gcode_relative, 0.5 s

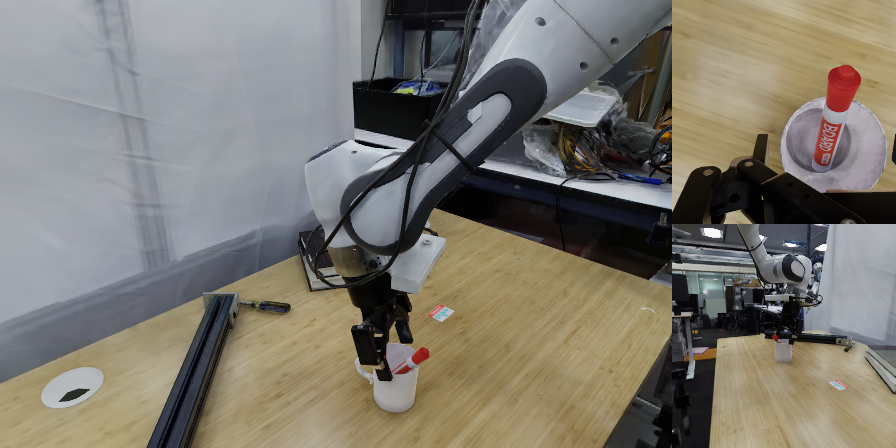R 555 150 78, -34 -6 -94, -18 98 0, 88. Camera 285 643 573, 56 -71 -42, -79 -62 -1

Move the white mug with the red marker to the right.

G91 G1 X0.5 Y0.2 Z-8.1
